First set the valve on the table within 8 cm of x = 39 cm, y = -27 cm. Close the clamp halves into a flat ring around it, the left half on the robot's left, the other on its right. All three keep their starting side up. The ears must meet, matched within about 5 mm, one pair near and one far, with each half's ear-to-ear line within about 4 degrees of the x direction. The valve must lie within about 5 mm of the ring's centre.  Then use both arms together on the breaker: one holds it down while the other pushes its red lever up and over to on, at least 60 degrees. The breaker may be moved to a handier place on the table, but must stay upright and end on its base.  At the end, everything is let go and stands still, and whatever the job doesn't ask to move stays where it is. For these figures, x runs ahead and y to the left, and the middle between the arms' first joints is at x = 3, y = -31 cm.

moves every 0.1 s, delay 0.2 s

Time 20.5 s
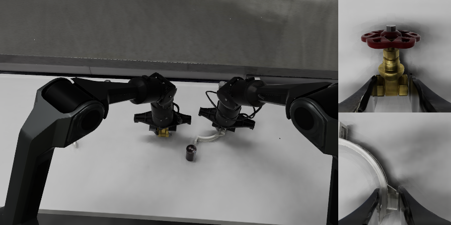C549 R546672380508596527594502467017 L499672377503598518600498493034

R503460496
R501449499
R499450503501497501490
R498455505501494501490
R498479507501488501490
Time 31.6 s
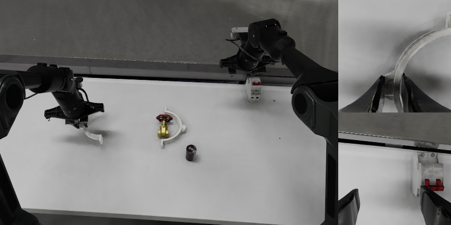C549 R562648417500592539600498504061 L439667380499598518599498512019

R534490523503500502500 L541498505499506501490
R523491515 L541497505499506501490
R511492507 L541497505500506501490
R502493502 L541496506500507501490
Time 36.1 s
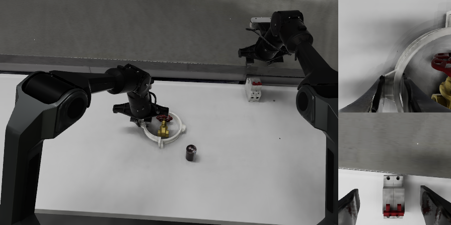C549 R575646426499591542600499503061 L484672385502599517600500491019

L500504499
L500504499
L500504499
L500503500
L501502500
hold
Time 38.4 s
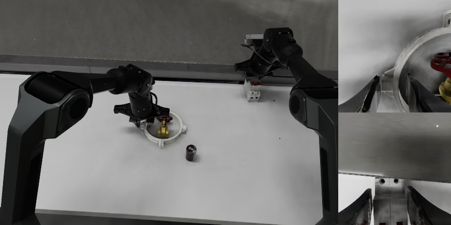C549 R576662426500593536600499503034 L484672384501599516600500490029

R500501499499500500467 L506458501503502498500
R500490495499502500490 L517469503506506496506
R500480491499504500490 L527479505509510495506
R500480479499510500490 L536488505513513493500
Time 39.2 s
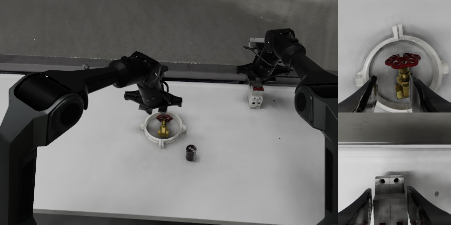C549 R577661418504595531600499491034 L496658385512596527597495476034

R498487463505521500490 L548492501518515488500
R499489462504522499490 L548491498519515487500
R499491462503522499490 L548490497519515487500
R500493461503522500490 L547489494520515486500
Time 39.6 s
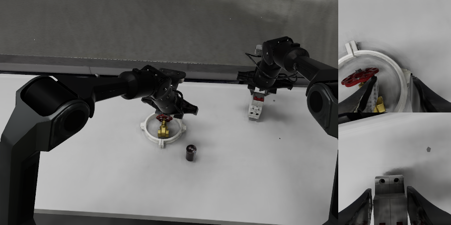C549 R576659404511595530594500467034 L510659384526589537591490459035

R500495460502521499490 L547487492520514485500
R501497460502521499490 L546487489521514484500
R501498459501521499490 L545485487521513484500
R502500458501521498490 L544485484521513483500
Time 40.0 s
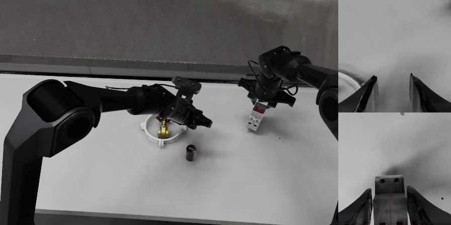C549 R575657390518594528583501444034 L524660379543579544581488443035

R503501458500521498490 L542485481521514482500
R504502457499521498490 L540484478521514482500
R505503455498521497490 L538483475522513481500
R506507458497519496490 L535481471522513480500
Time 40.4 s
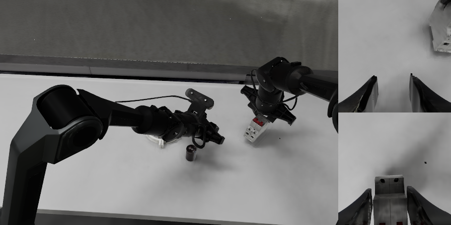C549 R573656377522594525566504425034 L536660371559565548570489429035

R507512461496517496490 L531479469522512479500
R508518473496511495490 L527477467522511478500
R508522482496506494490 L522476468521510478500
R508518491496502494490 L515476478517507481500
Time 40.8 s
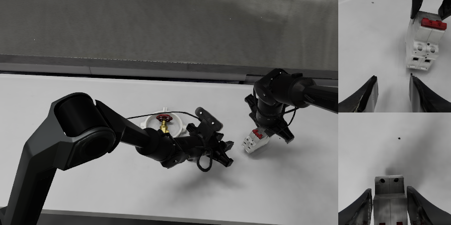C549 R572657365525594521549507413034 L545661360575547547556493418035

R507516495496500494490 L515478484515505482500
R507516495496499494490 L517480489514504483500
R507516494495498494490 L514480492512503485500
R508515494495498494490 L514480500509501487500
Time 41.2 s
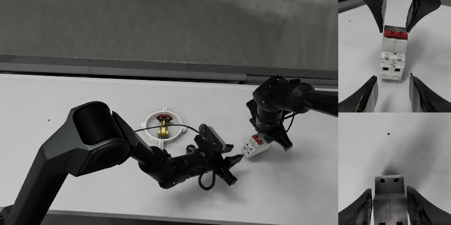C549 R572659363526594521544507411034 L550662351584532544547497412035

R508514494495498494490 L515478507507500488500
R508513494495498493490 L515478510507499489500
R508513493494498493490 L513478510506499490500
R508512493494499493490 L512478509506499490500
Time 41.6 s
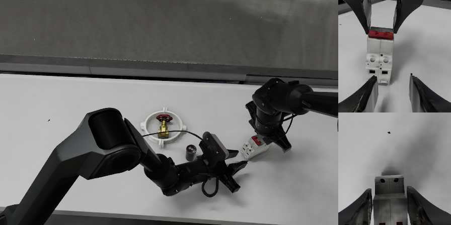C549 R572661363526594521544508411034 L553664349586528543545499411035

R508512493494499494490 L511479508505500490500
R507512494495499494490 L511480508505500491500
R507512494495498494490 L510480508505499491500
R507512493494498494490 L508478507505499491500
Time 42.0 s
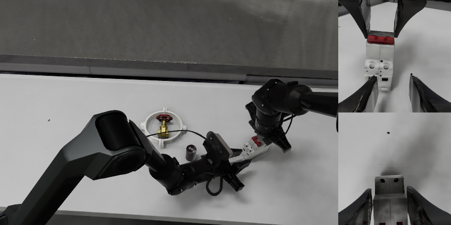C549 R572661363526594521544507411034 L556666351586526543545499411035

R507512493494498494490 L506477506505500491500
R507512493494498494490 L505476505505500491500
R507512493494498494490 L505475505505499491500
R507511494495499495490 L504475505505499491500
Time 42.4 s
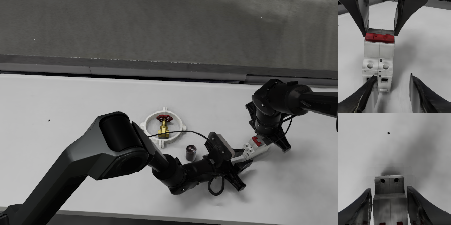C549 R572661364526594521544508411034 L557667351586526543545499411035

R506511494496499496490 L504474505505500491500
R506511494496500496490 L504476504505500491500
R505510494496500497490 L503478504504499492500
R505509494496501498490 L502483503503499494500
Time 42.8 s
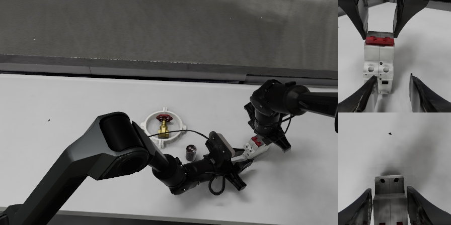C549 R572662364528594522547506412034 L558666352587525543545499411035

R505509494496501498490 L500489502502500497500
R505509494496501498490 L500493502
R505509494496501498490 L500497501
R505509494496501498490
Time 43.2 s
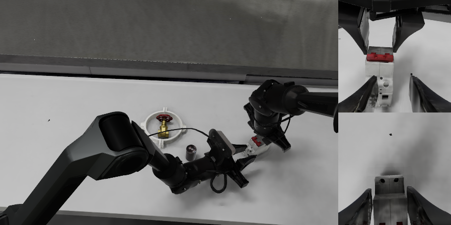C549 R572662364529593522547506412034 L559662352588519544545499411035

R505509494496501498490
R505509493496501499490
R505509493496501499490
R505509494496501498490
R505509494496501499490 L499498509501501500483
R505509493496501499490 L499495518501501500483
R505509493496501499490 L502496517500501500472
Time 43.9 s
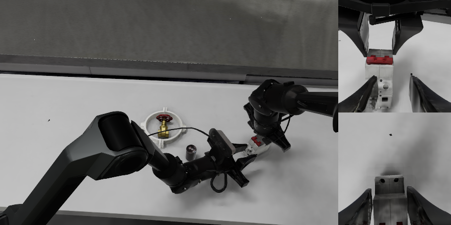C549 R572662364529593521547506412034 L559661352588518544545499411031

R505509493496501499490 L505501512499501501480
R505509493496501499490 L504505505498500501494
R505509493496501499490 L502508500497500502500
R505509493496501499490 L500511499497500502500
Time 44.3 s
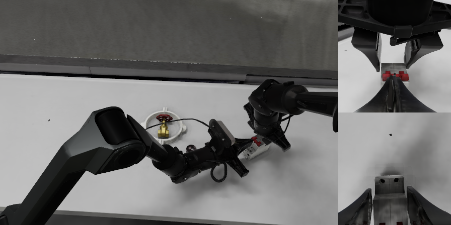C549 R572662364529593521547506412034 L560657358589515544544501410000

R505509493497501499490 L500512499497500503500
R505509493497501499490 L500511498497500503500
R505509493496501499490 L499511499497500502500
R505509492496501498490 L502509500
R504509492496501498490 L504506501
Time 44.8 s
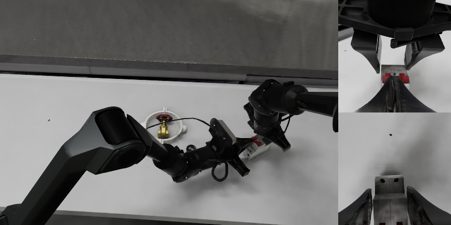C549 R572662364529593521547506412034 L560658358589516544544500410000

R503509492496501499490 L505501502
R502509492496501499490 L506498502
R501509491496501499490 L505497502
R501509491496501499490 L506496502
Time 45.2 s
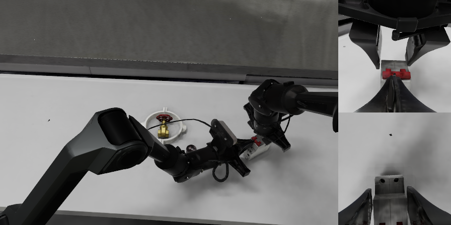C549 R572662364529593521547506412034 L561659359588517544545499410000

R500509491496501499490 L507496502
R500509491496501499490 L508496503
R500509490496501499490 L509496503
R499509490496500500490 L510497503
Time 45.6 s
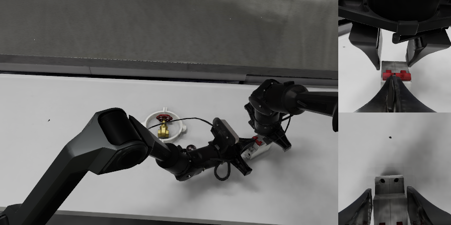C549 R573662364530593521547505412034 L562659360588518544545499410000

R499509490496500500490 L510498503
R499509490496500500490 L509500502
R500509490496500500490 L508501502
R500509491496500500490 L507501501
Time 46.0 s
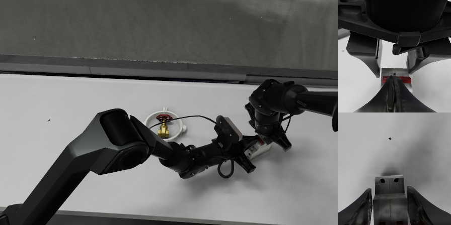C549 R573662365530593521546505412034 L565658361588517544544499410000

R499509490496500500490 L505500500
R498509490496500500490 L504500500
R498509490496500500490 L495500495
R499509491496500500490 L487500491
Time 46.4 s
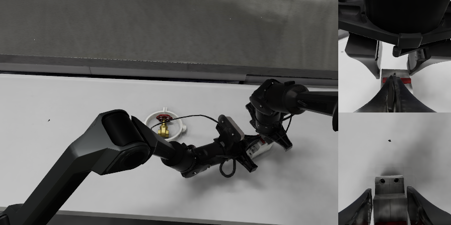C549 R574662365531593522546505411034 L566658361588517544544499410000

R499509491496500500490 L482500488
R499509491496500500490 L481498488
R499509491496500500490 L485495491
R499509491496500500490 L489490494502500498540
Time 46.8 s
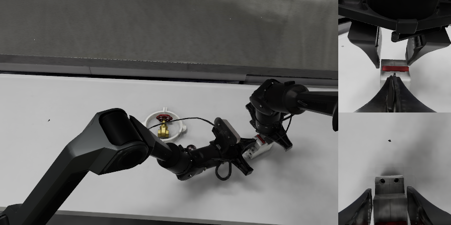C549 R574662365531593522546505411034 L562660359588519543544499410000

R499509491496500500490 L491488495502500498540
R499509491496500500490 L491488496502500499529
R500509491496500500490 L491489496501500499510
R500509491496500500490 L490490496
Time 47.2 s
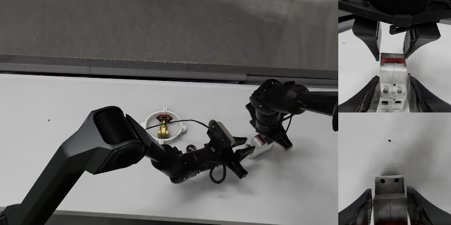C549 R574662365531593522546505411034 L559659357588519543544498410034

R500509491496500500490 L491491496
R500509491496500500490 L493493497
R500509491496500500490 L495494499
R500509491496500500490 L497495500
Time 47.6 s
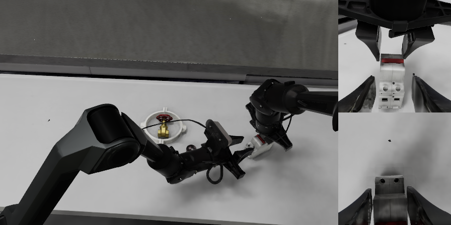C549 R574662365531593522546505411034 L557657356588519543544498410039

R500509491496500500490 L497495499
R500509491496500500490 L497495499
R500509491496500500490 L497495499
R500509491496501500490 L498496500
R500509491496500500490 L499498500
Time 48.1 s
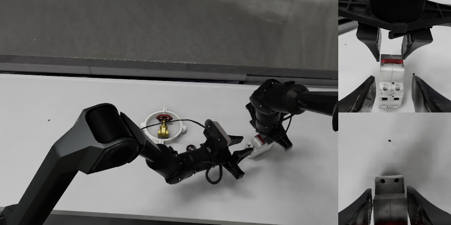C549 R574662365531593522546505411034 L556657355588519543544498410039

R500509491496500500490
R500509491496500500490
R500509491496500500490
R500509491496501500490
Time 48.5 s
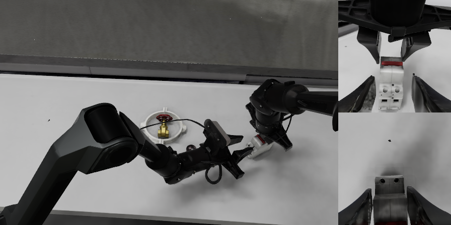C549 R574662365531593522546505411034 L556656355589518543544499410039

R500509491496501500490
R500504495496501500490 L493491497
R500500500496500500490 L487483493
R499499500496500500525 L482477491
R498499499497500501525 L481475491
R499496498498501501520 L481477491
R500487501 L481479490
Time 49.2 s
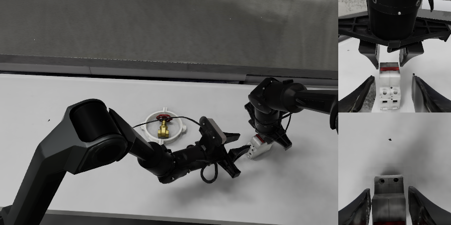C549 R574663365531593519547502412046 L552650353589517543544499410039

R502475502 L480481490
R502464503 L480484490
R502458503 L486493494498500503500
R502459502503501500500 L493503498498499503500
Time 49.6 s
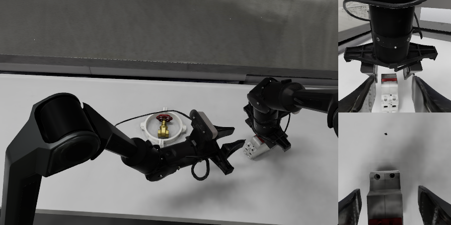C549 R573662364530594515547500412057 L545639350589514543543500410039

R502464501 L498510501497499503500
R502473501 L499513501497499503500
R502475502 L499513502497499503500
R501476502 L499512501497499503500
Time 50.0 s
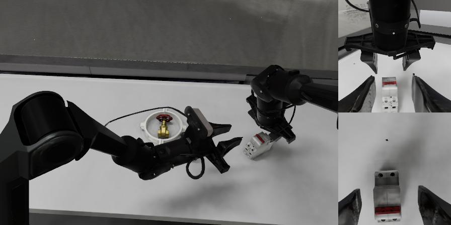C549 R573654364530594515546500411057 L543635349589514543543501410039

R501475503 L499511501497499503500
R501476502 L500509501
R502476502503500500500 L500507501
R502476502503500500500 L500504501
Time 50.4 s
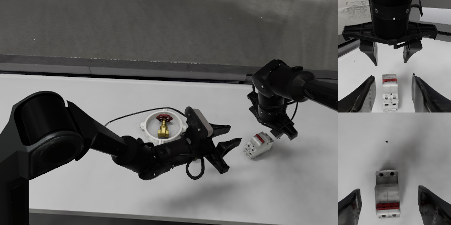C549 R573651364531594515546499411057 L543636349589516543543500410039

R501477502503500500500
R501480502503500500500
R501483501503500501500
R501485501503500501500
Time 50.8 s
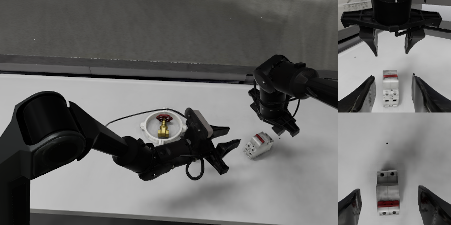C549 R573648364531594515546499411057 L543638349588518543544500410039

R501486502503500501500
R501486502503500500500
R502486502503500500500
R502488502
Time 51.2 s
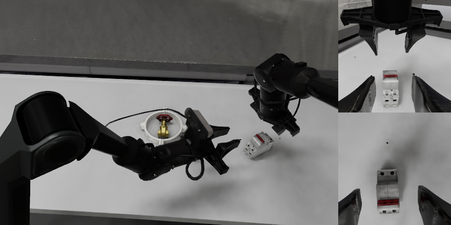C549 R573647364530594515546500411057 L543638349588518543544499410039

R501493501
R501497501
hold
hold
